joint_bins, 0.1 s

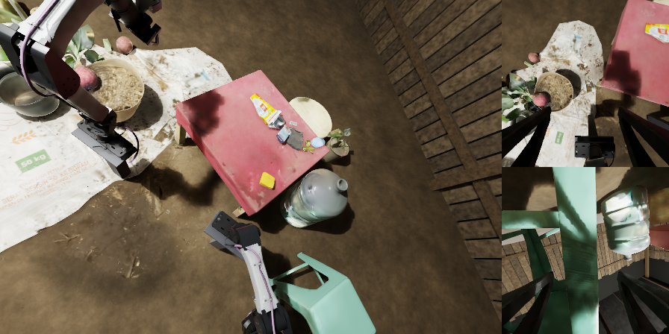R joints -129 177 103 -67 -72 51, -78 -653 231, 88 -43 -20, 46 86 21, 88. L joints 12 74 91 -79 5 11, 277 352 682, 48 1 -88, 0 -100 -1, 90. Camera -200 -163 1264, 48 -4 -88, 52 -79 32

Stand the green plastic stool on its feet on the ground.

125 127 127 128 128 128 255 128 128 128 128 128 128 255
